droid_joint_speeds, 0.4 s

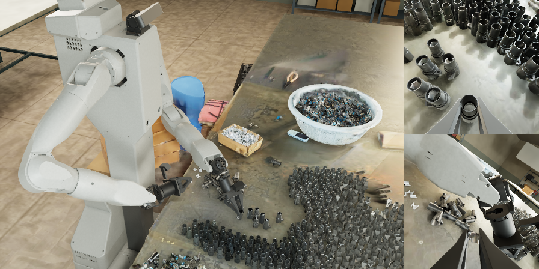R joints -3 -75 56 114 -8 32 -9, 371 -179 142, 50 86 -8, 76 -39 52, 14. L joints 14 2 -42 -82 13 36 -4, 599 -183 44, 65 -49 -58, -60 -80 0, 19. Camera 899 -1446 1310, -29 77 -56, 94 35 0

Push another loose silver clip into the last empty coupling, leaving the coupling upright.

[0.00, 0.03, 0.00, 0.01, -0.06, -0.07, -0.06, 0.89, 0.00, 0.00, 0.01, 0.03, 0.01, -0.04, -0.02, 0.63]
